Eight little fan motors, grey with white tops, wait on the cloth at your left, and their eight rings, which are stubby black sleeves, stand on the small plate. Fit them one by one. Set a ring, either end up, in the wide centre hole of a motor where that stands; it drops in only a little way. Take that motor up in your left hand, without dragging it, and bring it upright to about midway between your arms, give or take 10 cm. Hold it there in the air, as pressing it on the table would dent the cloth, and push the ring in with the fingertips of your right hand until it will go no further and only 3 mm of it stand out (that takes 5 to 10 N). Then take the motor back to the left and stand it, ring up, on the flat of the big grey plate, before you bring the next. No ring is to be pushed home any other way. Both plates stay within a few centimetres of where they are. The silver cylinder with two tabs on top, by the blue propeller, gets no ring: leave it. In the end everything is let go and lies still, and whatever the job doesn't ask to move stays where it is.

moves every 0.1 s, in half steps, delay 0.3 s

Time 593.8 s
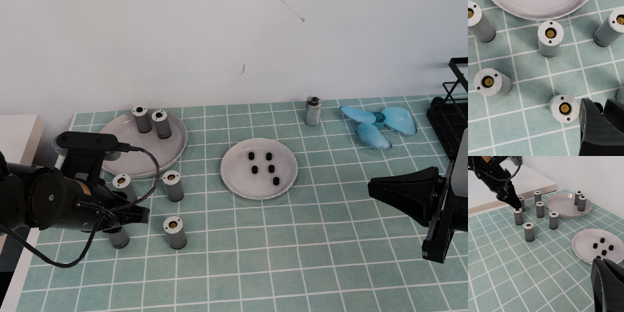C548 R534595323419532548551500586000 L449624335509587548599499483011

L497496500
L497496500
L497496500
L497498500
L497496500
L497496500
L486502500501496501500
L473508502501492501500
L470512502503492500500
L472514503503492500500
L482514502
L489514500
L494514500
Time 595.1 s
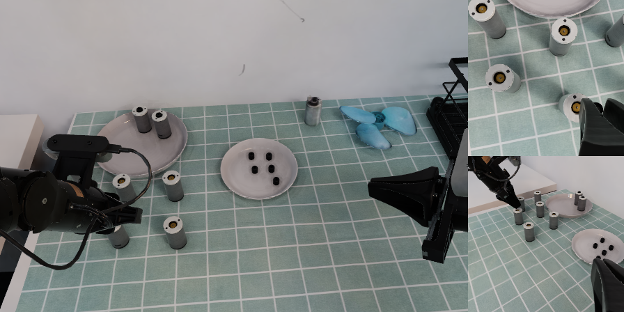C548 R534595323419532548551500586000 L445625335507587550599500487011

L499514499
L499512499
L500510497
L500508497
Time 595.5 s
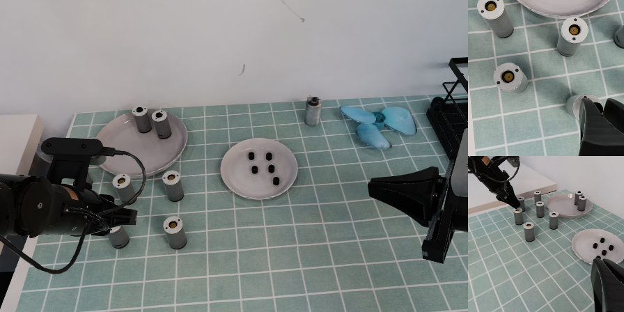C548 R534595323419532548551500586000 L444626335506586550599500488011

L500508497
L500508497
L500508497
L500508497
L501506499
L501506499
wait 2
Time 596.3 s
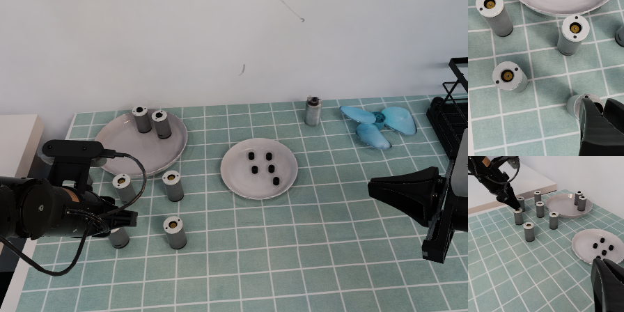C548 R534595323419532548551500586000 L444627335506586550599500488011

hold
L499508499497498500500
L499512499
L499514499
L499508499
hold
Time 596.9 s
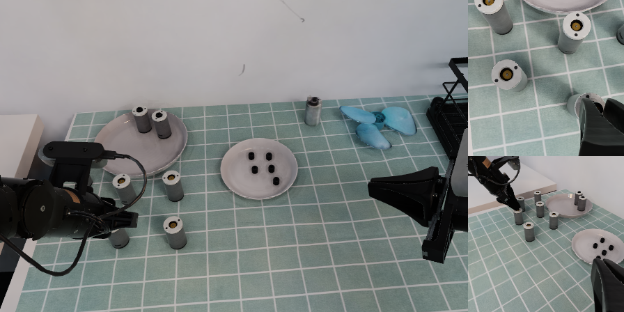C548 R534595323419532548551500586000 L444628335506587549599500489011

hold
hold
L500500500499502501533
L500500500499502501533
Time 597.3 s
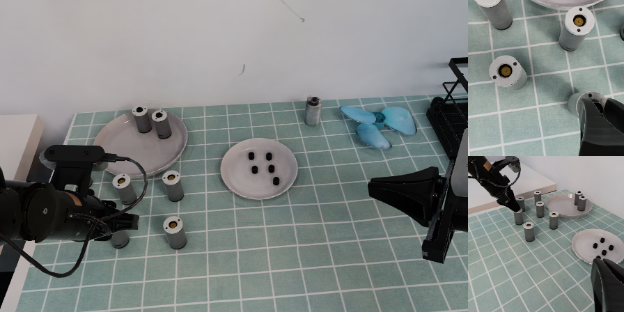C548 R534595323419532548551500586000 L444629335506587549599499489011

L500500500499502501522
hold
hold
hold
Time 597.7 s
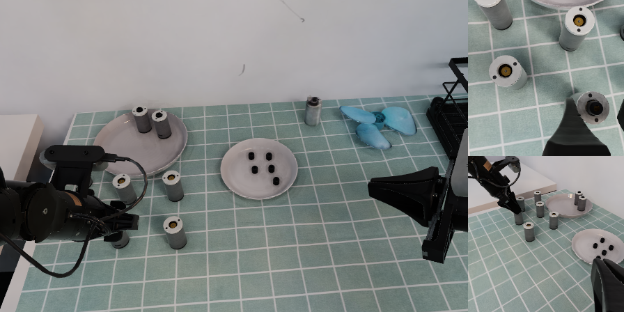C548 R534595323419532548551500586000 L444629335506587549599499489041

hold
L501504501506500500500
L500508503513500499500
L501516504527500496500
L501522504532502496500
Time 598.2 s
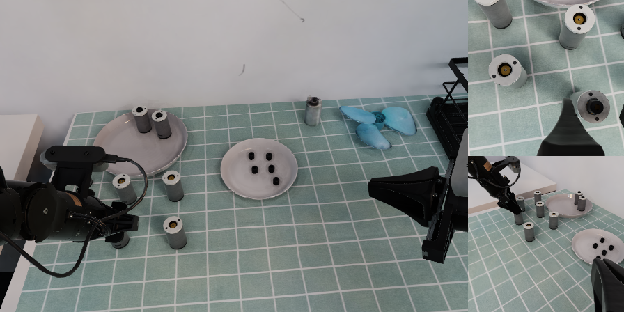C548 R534595323419532548551500586000 L444629335506587549599500489043

L501518504530500496500
L501512507527500496500
L503510506527500496500
L501514504527500496500
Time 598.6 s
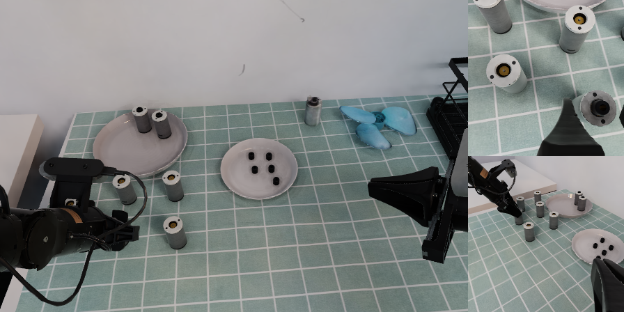C548 R534595323419532548551500586000 L444633335507580560599500488043

L501512501523500497500
L503508503521500496500
L503508503521500496500
L501504501517500497500
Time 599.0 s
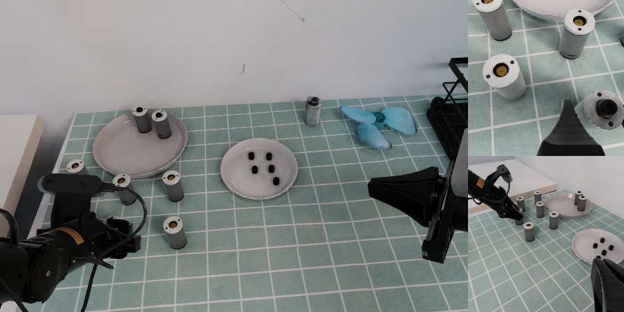C548 R534595323419532548551500586000 L444635336508572568599500488043

L500500500510500499500
hold
hold
hold
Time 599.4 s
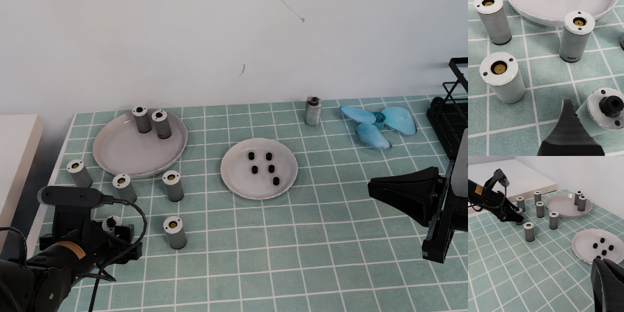C548 R534595323419532548551500586000 L444636336509566575599500487043

hold
hold
hold
hold
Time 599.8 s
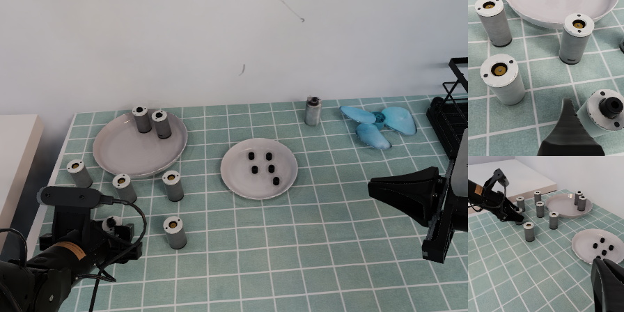C548 R534595323419532548551500586000 L444636336509565576599500487043

hold
hold
L501500499500500500470
L501500499500500500470
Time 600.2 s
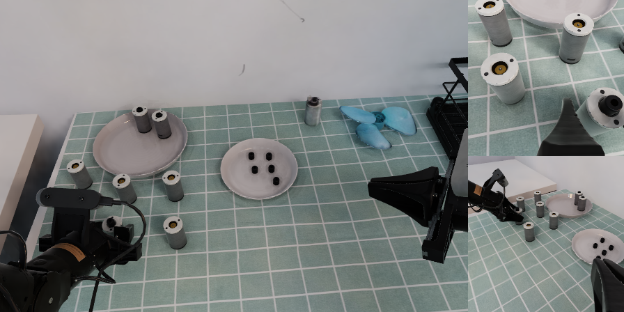C548 R534595323419532548551500586000 L444636336510564576599500487043

L500500500500500500482
L501500499500500500485
L501500499500500500485
L501500501500500500485
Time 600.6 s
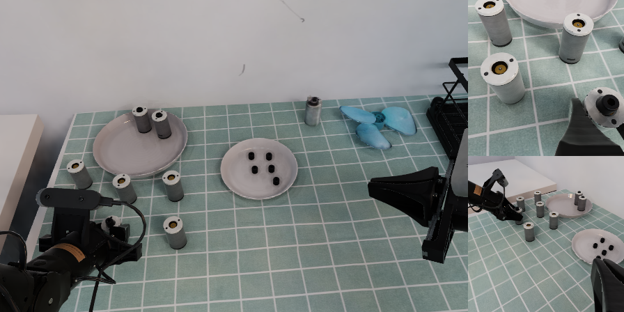C548 R534595323419532548551500586000 L444636336510564576599500487030

L501490501
L501480501
L501454499
L501428501
L513404507504502499490
L521392510504506499490
R489500503501496501500 L552406507504516499490
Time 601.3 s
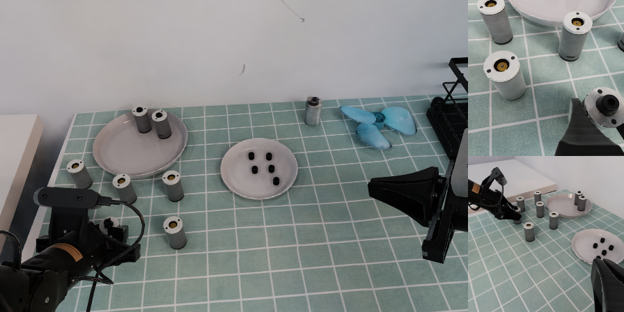C548 R534595323419532548551500586000 L444634335509566574599500487030

R477502506501492501500 L579422499506524497490
R448502513499482501500 L617448495507536499490
R422500519501474501500 L641462493508542497490
R395502523501466501500 L658470493508546497490
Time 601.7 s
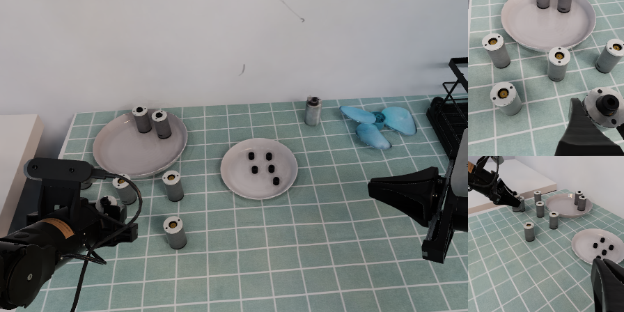C548 R534596323418533547550501586000 L450620335515566574598500480030

R379506526501462501500 L664476493507546496490
R377510525500464503500 L660482495507542496490
R381512521500466503500 L654484495508538494490
R401514512499474501500 L632486498508532494490
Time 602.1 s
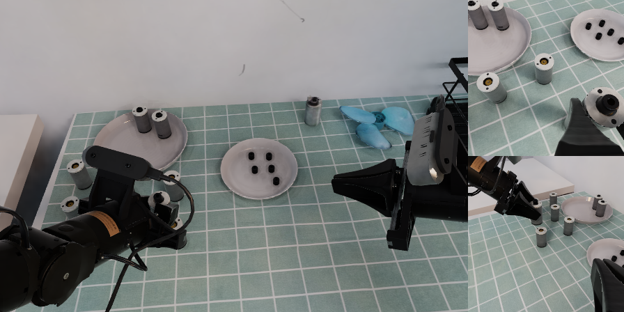C548 R519597327412533533535500594000 L474617332534564569590500456030

R417512505500478500500 L610486499507524493490
R443510498500486500500 L578484504506516494490
R462508499500490500500 L554484505506510494490
R479506499 L533482507506504494490
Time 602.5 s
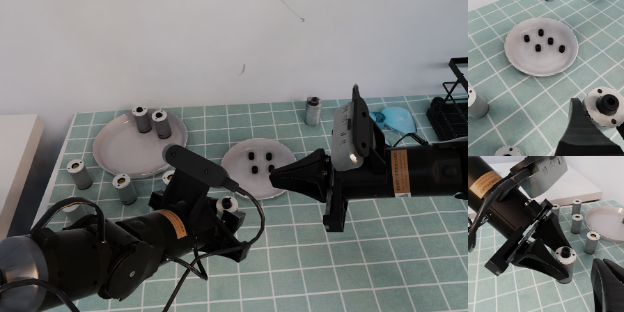C548 R503600330407532519521501598000 L495618330547563562580500439030

R487502501 L520480508506502494490
R493500499 L514478508506502494490
R493498499 L513478510506500494490
R493498499 L513478510506500494490
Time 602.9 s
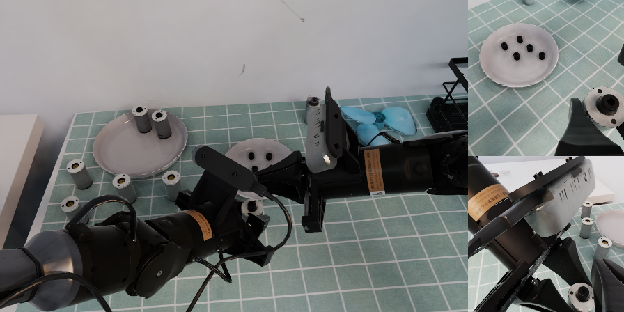C548 R499601330407532516517501598000 L500619330550563560577500436030

R493498499 L511478511506500494490
R493498499 L511478508506500494490
R493498499 L511478508506500494490
R494500497 L511478508504500496490
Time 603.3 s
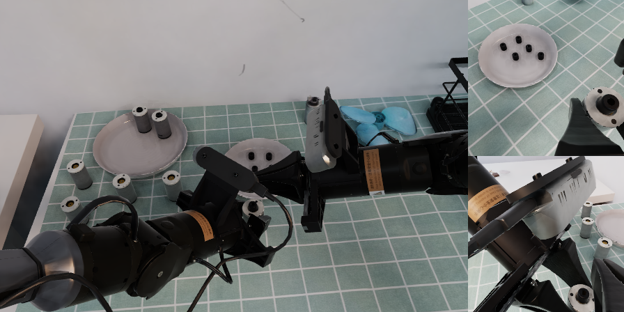C548 R499601330407532516517501598000 L501619330550563560577500436030

R496500499 L511478508504500496490
L511478508504500496490
L511480508504500496490
L510480507504500496490
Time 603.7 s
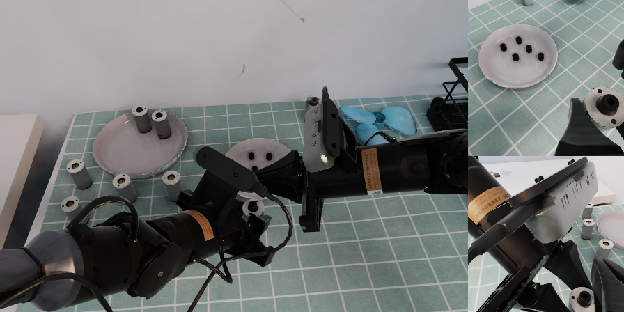C548 R498601330407532515516501599000 L501619330550563560577500436030

L510480507503500494490
L510480507503500494490
L510480507503500494490
L509480508504500496490
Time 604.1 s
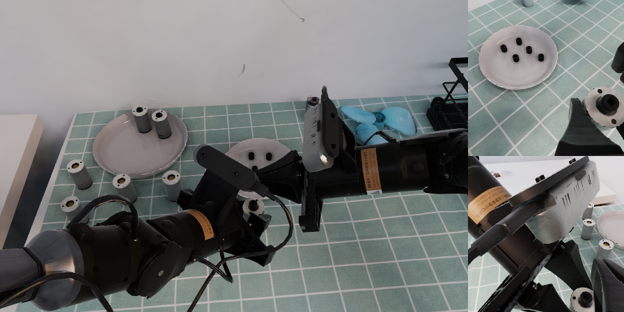C548 R498601330407532515516501599000 L501619330550563560577500436030

L509480508
L509480508504500496490
L509480508504500496490
L509480508504500496490
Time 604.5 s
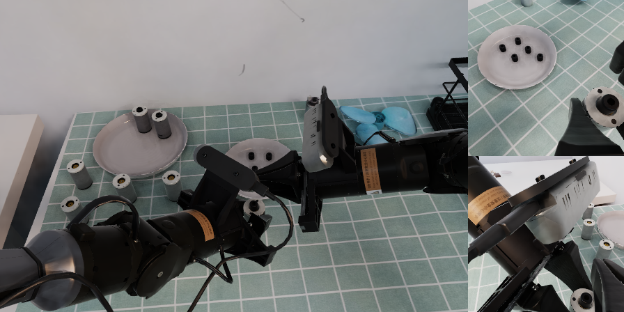C548 R498601330407532515516501599000 L501619330550563560577500436030

R500516497 L509480508504500496490
R499530496 L509480508504500496490
R500534494 L509480508504500496490
R500530494 L509480508504500496490
R501528496 L511474511506500494490
R504528496499500499500 L510470513507500493490
R506538494497500497500 L510466513508500491490
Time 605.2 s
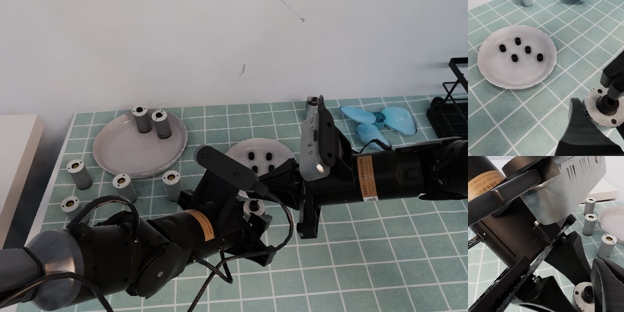C548 R498605330407533515516501599000 L501618330550562560577500436030

R508548491496500493500 L511462514511500491490
R510560490494500492500 L514452517514500489490
R514574489491502486500 L519440521518500487490
R515576487490502485500 L520432522520498483490
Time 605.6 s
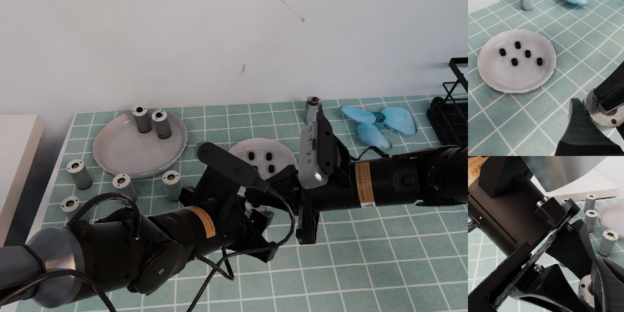C548 R498607330407533515516500599000 L502618331551562560577499436030

R520578486490502485500 L523424525521500481490
R517572486490502485500 L523422525521500481490
R517570486490502485500 L523422522521500481490
R511538491493502490500 L517444517515500487490
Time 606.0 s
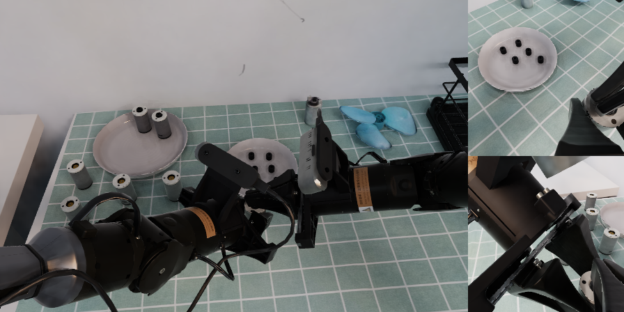C548 R497610330406532515516500599000 L501619331550563560577500436030

R506508494496502496500 L511464511510500493490
R504496496496502499500 L509474506507500493490
R503482497499500501500 L506484503504500496490
R504464499 L506482503503500494490
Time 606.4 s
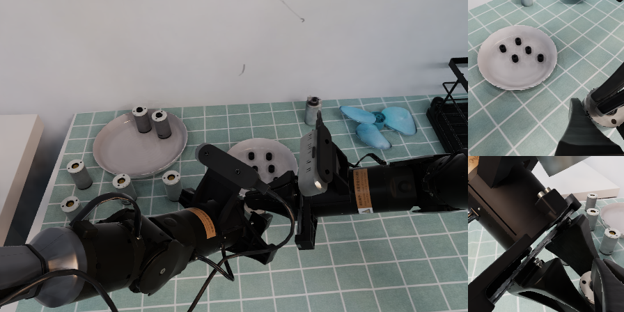C548 R497610330406532515516500599000 L501619330550563559576500436030

R506446500 L506482503504500496490
R533438513501508501500 L506482503504500496490
R558440524501516501500 L504482504504500496490
R554462522503514500500 L504482504504498496490
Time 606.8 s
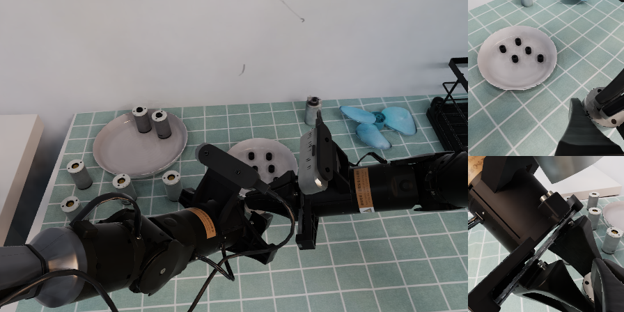C548 R497607329406533514515502599000 L501619330550563559577500436030

R535482513500510500500 L504482504504500496490
R516494501 L506482503504500496490
R510496499 L506482503504500496490
R508496500 L506482503504500496490
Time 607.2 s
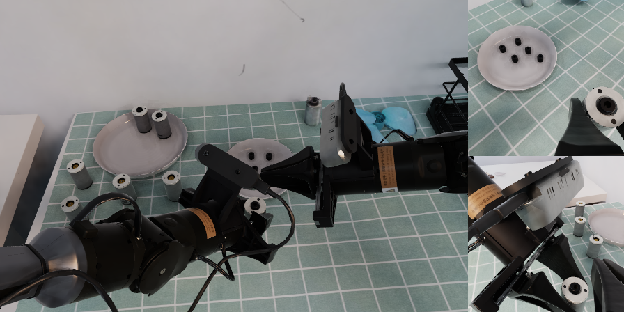C548 R503600332407532519521502598000 L501619331550563560577500436030

R508496500 L506482503504500496490
R508494500 L506482503504500496490
R508494500 L506482503504500496490
R510496501 L504482504504500496490
R508496500 L506482503504500496490
R508494500 L506482503504500496490
R508494500 L504482504504500496490
R508496500 L506482503504500496490
R518494498501504499500 L494482514504496496490
R530492496501508499500 L483482526504492496490
R555488487503516500500 L456478553503482497490
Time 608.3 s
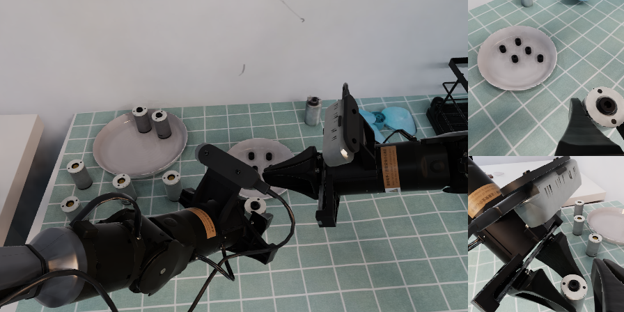C548 R504600332407532519521502598000 L501619330550563560577500436030

R576486480503522500500 L433478574503474497490
R602482474503530500500 L406480598501466499490
R616478471503534500500 L390488608500462500490
R612480472504536501500 L381492615497460503490
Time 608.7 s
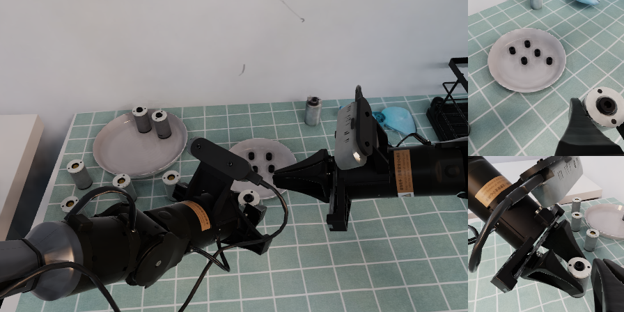C548 R508600330408533523525502597000 L498617335547562563580500440030

R602482474504534501500 L379494617496460501490
R575486481504526501500 L379492617496462501490
R555488487503520500500 L378492615497462500490
R531492494501512501500 L378492615497466500490
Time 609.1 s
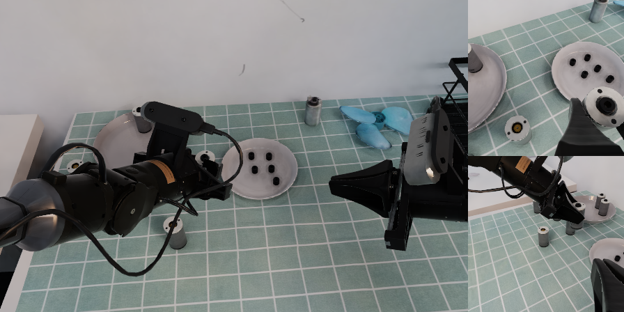C548 R528597324415533540543502590000 L478615355531562572592500461030

R517496497501506501500 L376492614496466501490
R510498499 L378500607496470501490
R506498497 L379506600496472499490
R506498497 L392522581496476499490
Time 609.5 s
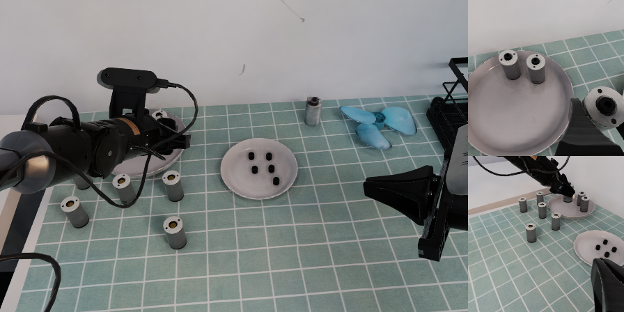C548 R534595323418532547550501587000 L459614375515563576598501480030

R504498496 L403536567496478499490
R504498496 L428554547499484499490
R504498496 L446566531499488499490
R504498496 L468564521501494499490
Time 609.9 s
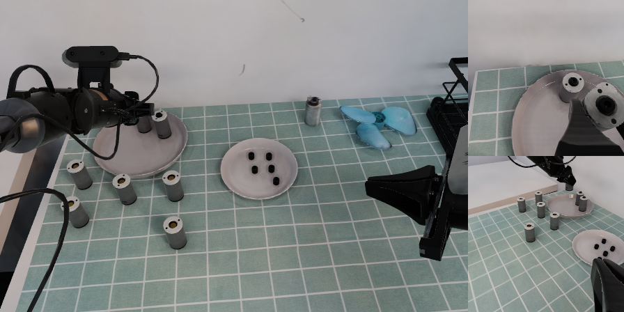C548 R534595323418532547550501586000 L442617389505564577600500493030

R504498496 L480556517
R503496497 L489534514506498500490
R501496499 L492520511506498500490
R501496499 L493512507
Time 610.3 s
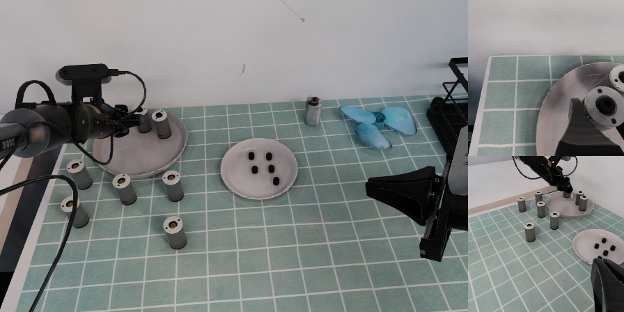C548 R534596323418532547551501586000 L434631394500566575600500500030

L494508506
L496506504
L497504503
L499502501
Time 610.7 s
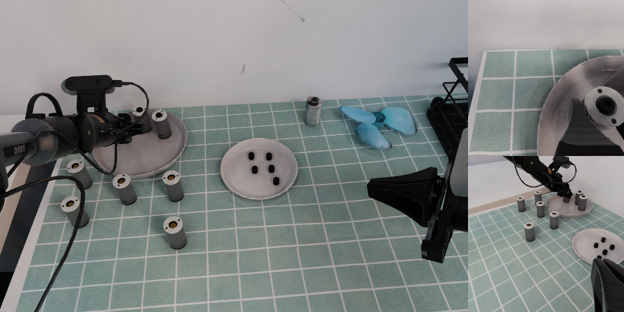C548 R535596323418532548551501586000 L434635395500565576600500499030

L500504500
hold
hold
L499504499
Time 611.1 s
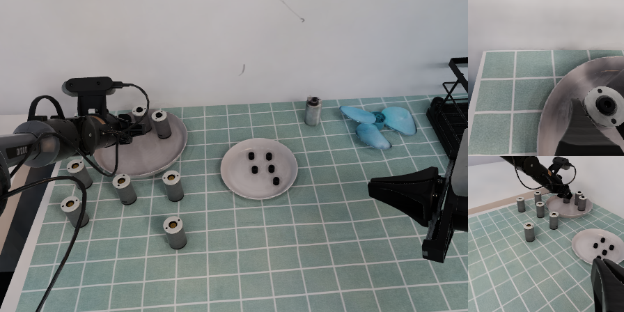C548 R535595323418532548551501586000 L434636395500565576600500500030

hold
L500502497
L500502497
L500504497
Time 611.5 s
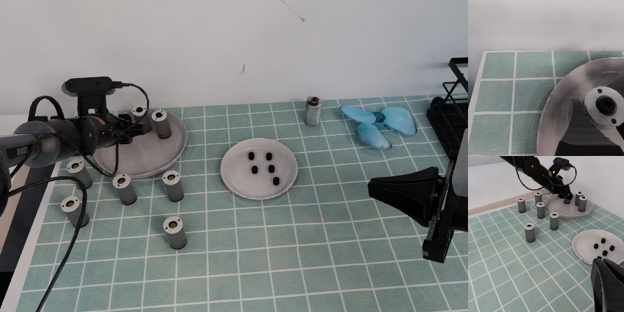C548 R534595323418532548551501586000 L434636396500564577600500500030

L500504497
L500502497
L497502497
L497502497
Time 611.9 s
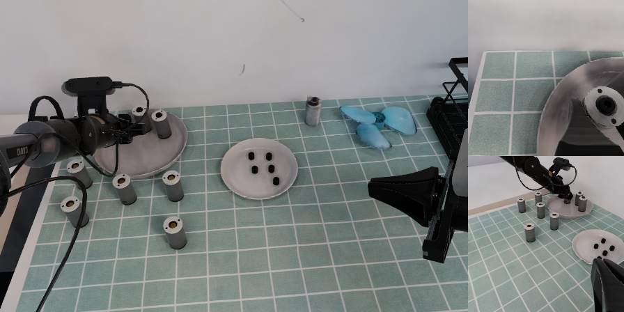C548 R534595323418532548551501586000 L434636396500564577600500500030

L500504497
L500504497
L500502497500500500514
L500504497500500500509
